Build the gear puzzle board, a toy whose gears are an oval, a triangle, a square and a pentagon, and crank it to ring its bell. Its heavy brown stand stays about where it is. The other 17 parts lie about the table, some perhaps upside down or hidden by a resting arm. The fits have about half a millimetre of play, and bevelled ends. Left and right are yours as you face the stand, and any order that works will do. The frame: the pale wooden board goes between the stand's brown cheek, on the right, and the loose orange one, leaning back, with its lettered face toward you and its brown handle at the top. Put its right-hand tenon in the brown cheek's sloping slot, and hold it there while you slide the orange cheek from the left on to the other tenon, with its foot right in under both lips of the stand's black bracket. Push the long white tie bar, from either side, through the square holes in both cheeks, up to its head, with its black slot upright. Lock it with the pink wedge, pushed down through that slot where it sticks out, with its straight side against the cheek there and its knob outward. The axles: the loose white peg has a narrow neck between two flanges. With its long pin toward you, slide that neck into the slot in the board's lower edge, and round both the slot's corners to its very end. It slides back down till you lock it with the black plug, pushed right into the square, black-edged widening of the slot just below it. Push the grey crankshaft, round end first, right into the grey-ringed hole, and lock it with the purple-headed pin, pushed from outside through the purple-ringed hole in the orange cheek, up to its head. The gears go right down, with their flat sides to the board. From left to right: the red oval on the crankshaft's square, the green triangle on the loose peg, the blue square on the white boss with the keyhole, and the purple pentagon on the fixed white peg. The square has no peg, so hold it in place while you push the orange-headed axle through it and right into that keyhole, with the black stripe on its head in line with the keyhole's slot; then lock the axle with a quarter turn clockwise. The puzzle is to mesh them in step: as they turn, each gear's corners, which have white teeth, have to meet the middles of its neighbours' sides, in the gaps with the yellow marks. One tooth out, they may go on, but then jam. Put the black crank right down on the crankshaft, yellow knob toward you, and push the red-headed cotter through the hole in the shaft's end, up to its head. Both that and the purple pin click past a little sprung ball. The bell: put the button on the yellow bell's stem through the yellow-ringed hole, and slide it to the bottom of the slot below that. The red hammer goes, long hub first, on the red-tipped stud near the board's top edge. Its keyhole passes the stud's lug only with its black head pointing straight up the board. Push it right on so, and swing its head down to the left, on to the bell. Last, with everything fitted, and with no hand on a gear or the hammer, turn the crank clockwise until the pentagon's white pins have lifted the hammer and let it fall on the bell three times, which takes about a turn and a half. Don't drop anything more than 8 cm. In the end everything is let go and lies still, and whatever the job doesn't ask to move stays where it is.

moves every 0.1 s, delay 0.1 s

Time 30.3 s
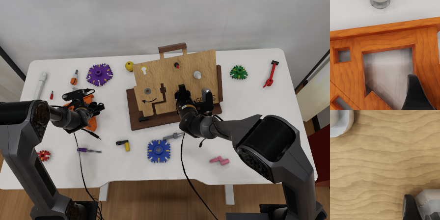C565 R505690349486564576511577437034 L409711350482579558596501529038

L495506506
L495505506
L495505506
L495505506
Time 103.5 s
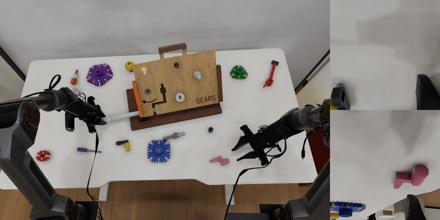C565 R552705296438575475537500407030 L426709333527596505483500599022

L510500503
L510500503
L511501504
L511501504
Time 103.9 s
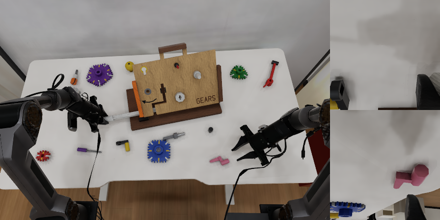C565 R552705296438575475537500407030 L429709334527596505482500598021

L511501504
L511501504
L510501503
L511502503
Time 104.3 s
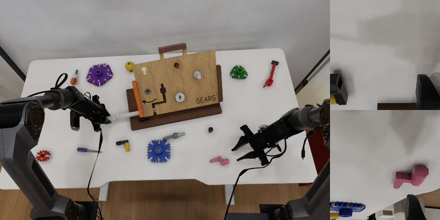C565 R552705296438575475537500407030 L431709334527596505482500598021

L511502504
L511502503
L511502503
L511502504
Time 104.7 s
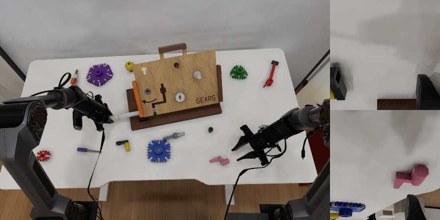C565 R552705296438575475537500407030 L433709335527596505481500598021

L510502503
L511502503
L511502503
L510501504
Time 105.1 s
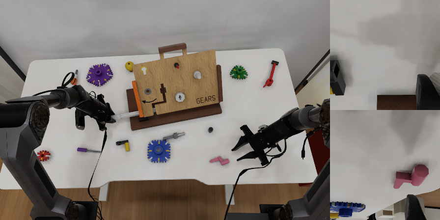C565 R552705296438575475537500407030 L436709335527596505481500598021

L511501504
L511502503
L510502503
L511502503501501500490
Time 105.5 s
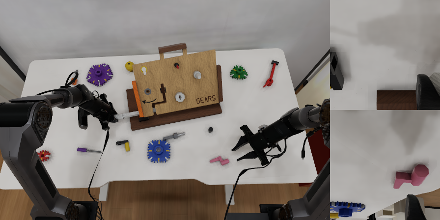C565 R552705296438575475537500407030 L438709336527596505481500598021

L512502503
L511502503
L512501503
L513501503
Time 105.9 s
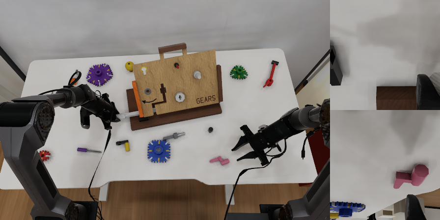C565 R552705296438575475537500407030 L440709336527596505481500598021

L512501503
L512501504
L513501504
L512501503
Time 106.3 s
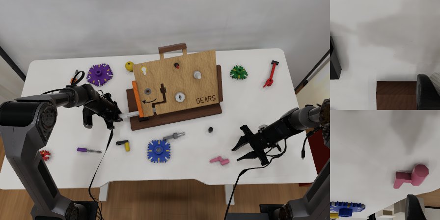C565 R552705296438575475537500407030 L443709336527596505481500598021

L510501503
L508501503
L508501503
L508501503
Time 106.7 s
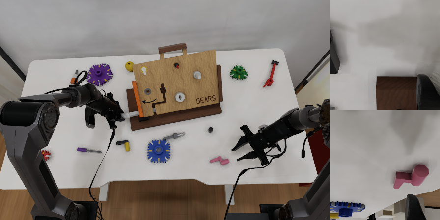C565 R552705296438575475537500407030 L444709337527596505481500598021

L508501503
L508500503
L508500503
L508500503
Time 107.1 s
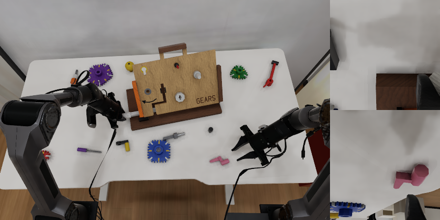C565 R552705296438575475537500407030 L446709337527596505481500598021

L508501503
L509501503
L512500503
L515500504
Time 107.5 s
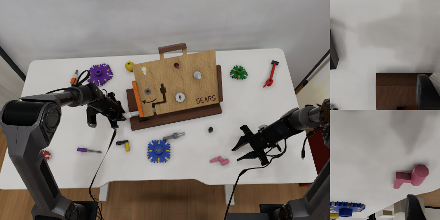C565 R552705296438575475537500407030 L446709337527596505481500598021

L515500504
L518500504
L521500504
L500500500500500500490
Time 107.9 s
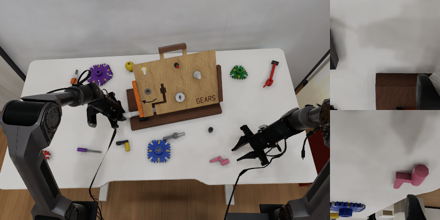C565 R552705296438575475537500407030 L446709337526596505481500598022

hold
L502500500
L502500500
L500501500
L497501500
L496501500501501499490
L495502499
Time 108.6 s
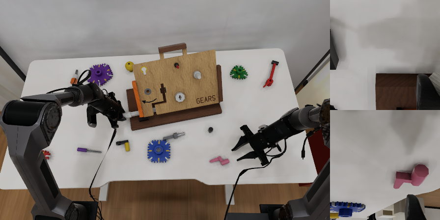C565 R552705296438575475537500407030 L445709337526596505481500598022

L497502499
L498501500
hold
hold
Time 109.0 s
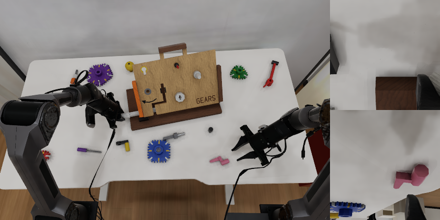C565 R552705296438575475537500407030 L444709337527596505482500598022

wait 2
L501501500
L503502500501501500490
L505502500
L506502500500501499490
L507502500
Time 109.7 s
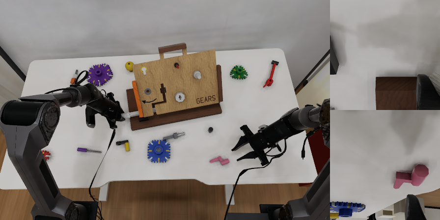C565 R552705296438575475537500407030 L445710337528596505482500598022

L507502500
L507502501
L508502501
L508501501
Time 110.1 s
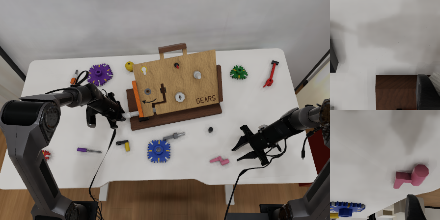C565 R552705296438575475537500407030 L445710337528596505482500598022

L508501501
L509502501
L510501502
L509501502
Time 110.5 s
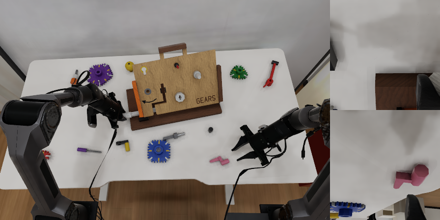C565 R552705296438575475537500407030 L447710337528596506482500598022

L509502501
L510501501
L512501502
L513501502
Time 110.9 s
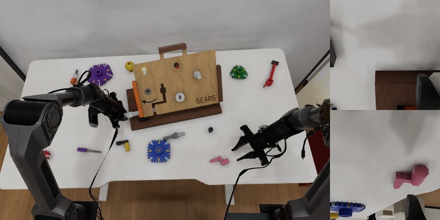C565 R552705296438575475537500407030 L448710338528596506482500598022

L513501502
L512501502
L510501501
L511501502
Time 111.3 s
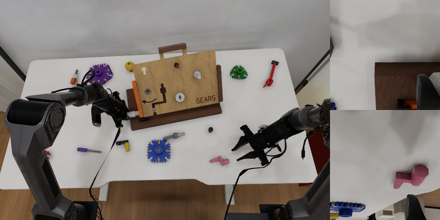C565 R552705296438575475537500407030 L451710338528596506482499598022

L511501502
L510501501
L510501501500501500490
L511501502
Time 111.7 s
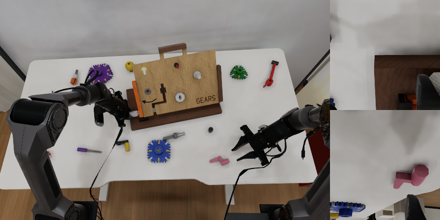C565 R552705296438575475537500407030 L453710338528596506482499598022

L511501502
L512500502
L512500502
L510500502
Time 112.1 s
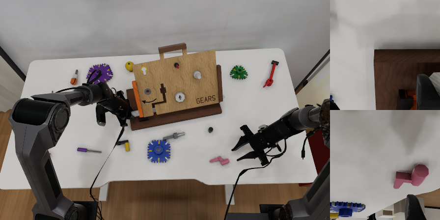C565 R552705296438575475537500407030 L455710339528596506482499598022

L507500501
L506501501
L506501501
L506500501
L506500501
L506500501
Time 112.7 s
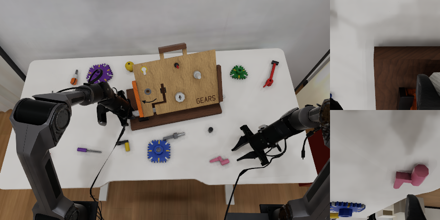C565 R552705296438575475537500407030 L455710339528596506482500598022

L506500501
L506500501
L506500501
L507500501
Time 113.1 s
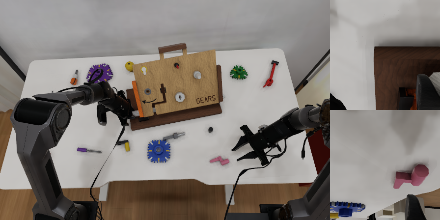C565 R552705296438575475537500407030 L455710339528596505482500598022

L508500501
L508499502501501499490
L509498502
L509499502
L509499502
L509499502
L509499502
L509499502
L509498502
L509498502
L509499502
L506499501
L503500501
L501501500
hold
L500501500501501500517
L500502499500501500517
L500502499500500500513
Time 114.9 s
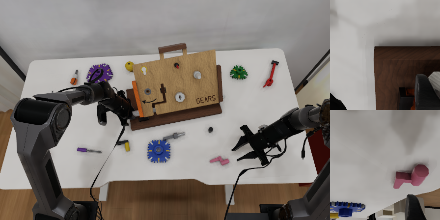C565 R552705296438575475537500407030 L456710339528596505483500599036

L498502500
L497502500
L496502500
L496502500
L496502500
L496502500
L497501500
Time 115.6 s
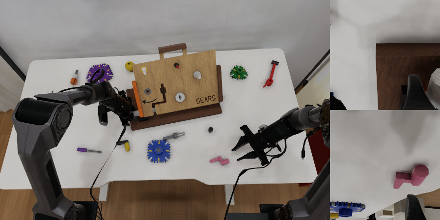C565 R552705296438575475537500407030 L456710339528596505483500599037

L497501499
L498501499
hold
hold
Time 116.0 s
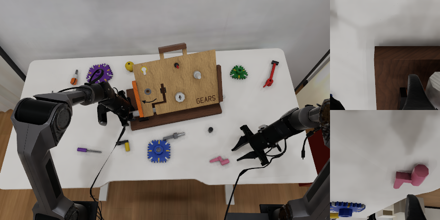C565 R552705296438575475537500407030 L455710339528596505482500598037

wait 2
R493508496500500498500
R487514492
R486515492501500497500
R487515495
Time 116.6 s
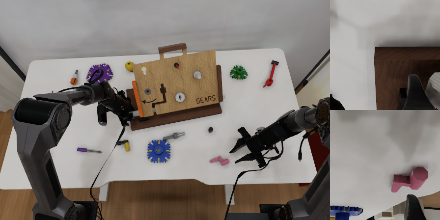C565 R549708293440576474537498407030 L455710339528596505482500598037

R490514498
R491512498
R493510499
R494508499
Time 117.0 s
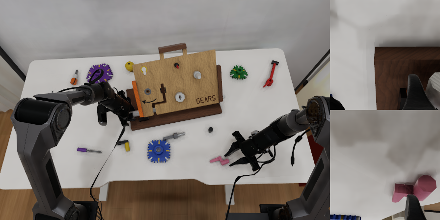C565 R546712292441576475537499407030 L455710339528596505482500598037

R495508499
R495508499
R494508499
R495507499
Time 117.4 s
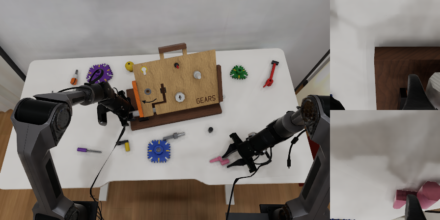C565 R544715291441576475537499407030 L455710339528596505482500598037

R497505500
R499503500
hold
hold
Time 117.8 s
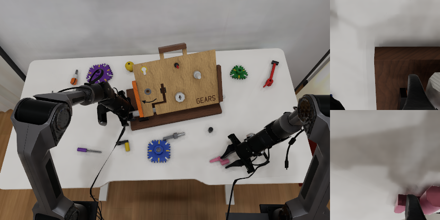C565 R544715291440577476537499407030 L455710339528596505482500598037

R500501501501500500470
R500501501501500500470
R500501501500500500485
R500501500500501500485
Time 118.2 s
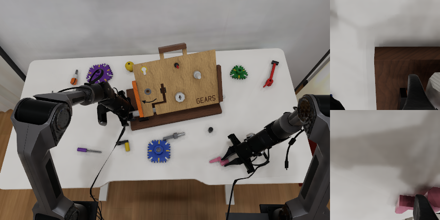C565 R544716291440577476537500407016 L455710339528596505482500598037

R500501500500501500485
hold
hold
hold
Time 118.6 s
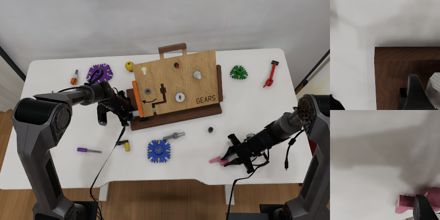C565 R543716291440576476537500407016 L455710339528596505482500598037

hold
R501488501500499499490 L497488499
R502475501 L493477498
R508472507506496496490 L488465499501501500500
R513473510510492494490 L485457500501502501500
R513480510510492494490 L486463499501503501500
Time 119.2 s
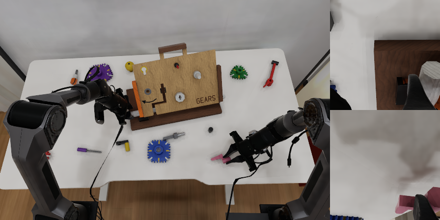C565 R546709293444580479539503408016 L453702339529596506483499599037

R517487514513491491490 L479472507504509504500
R520491519515490489490 L473479517507515506500
R523491525518489488490 L469485523509520508500
R524490528519488487490 L466490525510522509500
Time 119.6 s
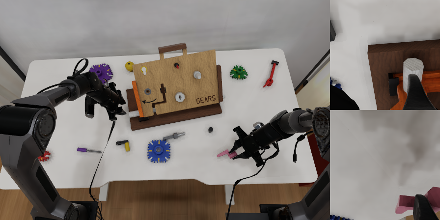C565 R552707297455588485549510413016 L446696343525596507495494600037

R525489531520488487490 L466495524510522510500
R526488533520488486490 L467499523509522511500
R527487535520488485490 L466500522508522511500
R528487535519488484490 L465499523508522512500
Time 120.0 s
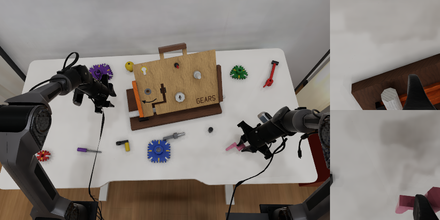C565 R560705305470595497562517423016 L435695350518598512519484597037

R528486536519487483490 L463499522507522512500
R528485537519487483490 L462498522507522512500
R527484539519487484490 L461498521506523513500
R525483541520488484490 L461498520506523513500
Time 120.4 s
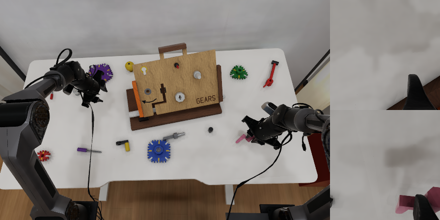C565 R569703313488599510575516436016 L423696357510598516543481588037

R519479543521487486490 L460497518505522514500
R514476546522486488490 L459497518504522514500
R507473547522485490490 L458496518504522514500
R501470548522484492490 L458496517503522514500
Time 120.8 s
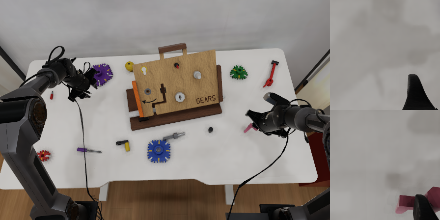C565 R575700322498597525584515448016 L412697361503598519563484576037

R496468546522483493490 L458496514502521515500
R494466545523482493490 L457496513502521515500
R492464543523482492490 L458495512501520515500
R491463542523482492490 L458494512501520514500
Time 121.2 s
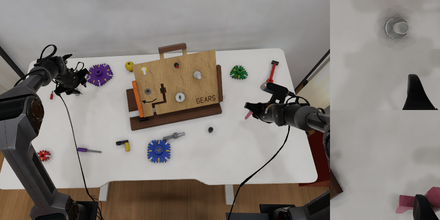C565 R574694335499589545594516469016 L398698366493597522582493557037

R489465540522482491490 L471494510501513510500
R489466538521481490490 L485494507501508506500
R487470535521481490490 L494495504501503503500
R485474532520481491490 L498495504
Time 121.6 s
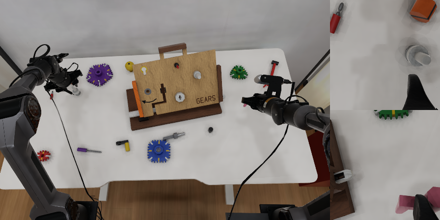C565 R571687345497579561599511492016 L391697367489597523588499547037

R478482526517479492490 L498495504
R473489521515477493490 L498495504
R468496517512479495490 L498495504
R467498514510482497490 L499497503
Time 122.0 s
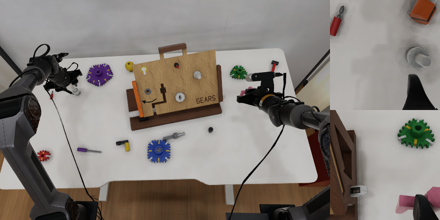C565 R566686350489572569599504512016 L391697368488596523588500547037

R470498512509486499490 L500498501
R475496512508489499490
R480496513507492499490
R484495513505495500490
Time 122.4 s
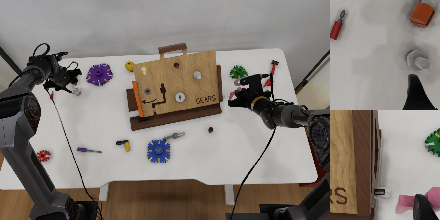C565 R557690352480568570596501527016 L390696368488596524589500546037

R487495512505497500490
R489494512505499501490
R490493511505499501490
R491493512504499501490
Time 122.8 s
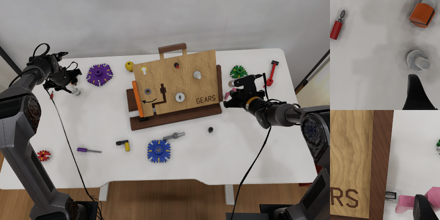C565 R554692353479568570596500529016 L390696368488596524589500546037

R491493512504499501490
R492492511504499501490
R494491510504499500490
R496489509505500500490
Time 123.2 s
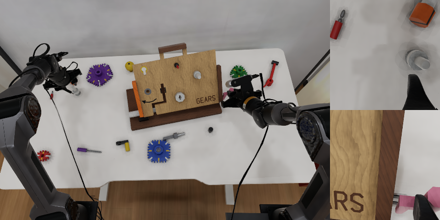C565 R552693354478568570596500530016 L390696368488596524589500546037

R497488509505500501490
R497488509504500501490
R497489508504499501490
R498491506503500501490
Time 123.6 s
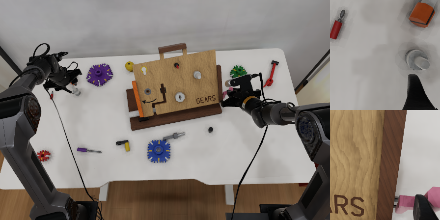C565 R552692355478567571596500529016 L391696368488596524589500546037

R498493504
R499494503
R499495502
R499496502
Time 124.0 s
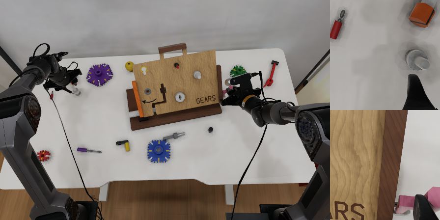C565 R551691356478566572596500529016 L391696368488596524589500546037

R500497501
hold
hold
hold
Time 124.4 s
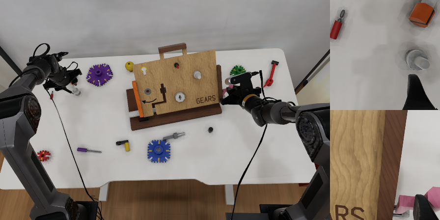C565 R551690356478565572596500529016 L391696368488596524589500546037

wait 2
R499502499
R499504499
R499505499
R499506499
R500506498
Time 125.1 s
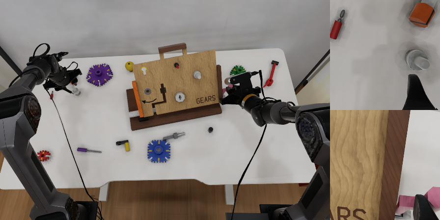C565 R551690356477565573596500530016 L391696368488596524589500546037

R500507497
R501508497
R501508497
R501508497
R501508497
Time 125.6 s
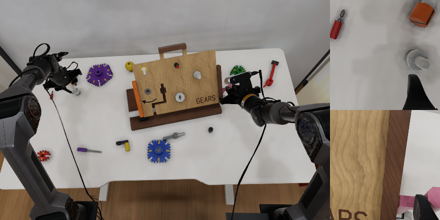C565 R550690356477564573596500529016 L391696368488596524589500546037

R501506497
R501504498
R500503498
R500502498
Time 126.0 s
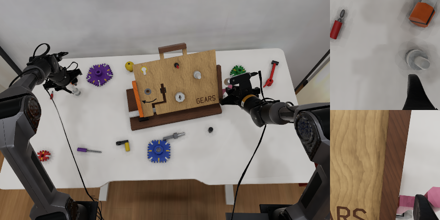C565 R551691356478565573596500529016 L391696368488596524589500546037

hold
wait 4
R501500500500500501490
R501501500
R501502501
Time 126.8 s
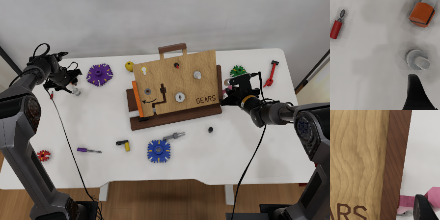C565 R551692356478565573596500529016 L391696368488596524589500546037

R500503500
R500504500
R500504500
R500504500
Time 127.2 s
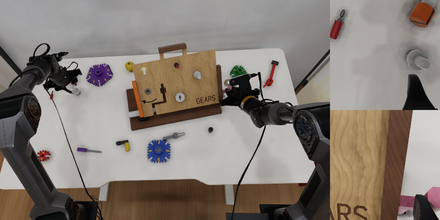C565 R550693356477565572596500529016 L391696368488596524589500546037

R500504500
R500504500
R501506499
R501509498498500500490
